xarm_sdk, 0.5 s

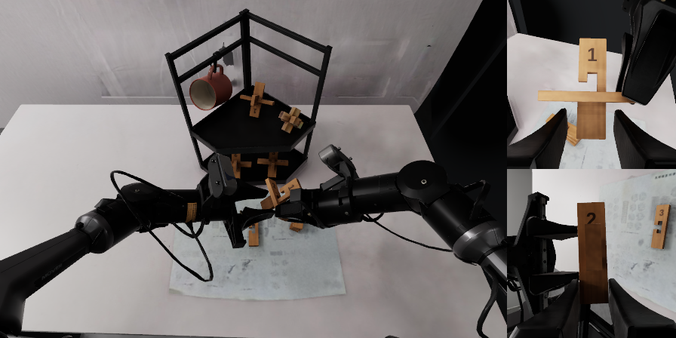R 243 -50 240, 16 77 -61, 12 -63 -77, 24. L 269 -9 223, 23 -91 -36, -96 -27 6, 40. Camera 10 2 715, 57 2 -82, 2 -100 -1
right.set_servo_cartesian([242.5, -50.3, 240.3, -128.7, -11.3, -3.1])
right.set_gripper_position(205)
left.set_servo_cartesian([269.1, -8.6, 223.3, 169.7, -68.6, -64.9])
left.set_gripper_position(338)

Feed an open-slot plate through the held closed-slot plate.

right.set_servo_cartesian([254.7, -68.1, 227.8, -133.3, -14.6, -5.5])
right.set_gripper_position(98)
left.set_servo_cartesian([298.8, 18.0, 214.4, 167.8, -66.5, -52.1])
left.set_gripper_position(341)
